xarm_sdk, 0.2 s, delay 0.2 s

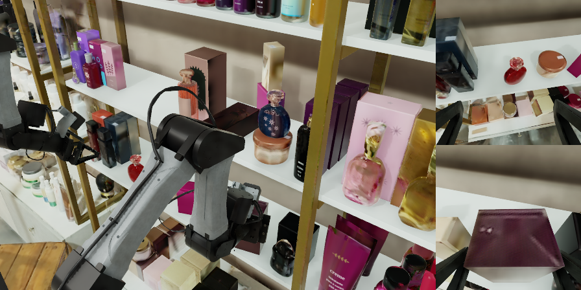R 485 -207 -188, 86 27 -44, 29 -96 -1, 85. L 365 301 -120, 85 -14 -51, -16 -99 0, 98. Camera -127 -621 487, 65 54 -53, 64 -77 -1
right.set_servo_cartesian([485.5, -207.4, -187.9, -178.9, -63.7, 16.2])
right.set_gripper_position(736)
left.set_servo_cartesian([364.6, 301.0, -119.6, 179.5, -59.2, -8.6])
left.set_gripper_position(850)

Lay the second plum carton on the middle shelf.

right.set_servo_cartesian([486.5, -207.6, -185.8, -179.6, -64.2, 16.8])
right.set_gripper_position(671)
left.set_servo_cartesian([364.7, 301.0, -119.5, 179.5, -59.1, -8.5])
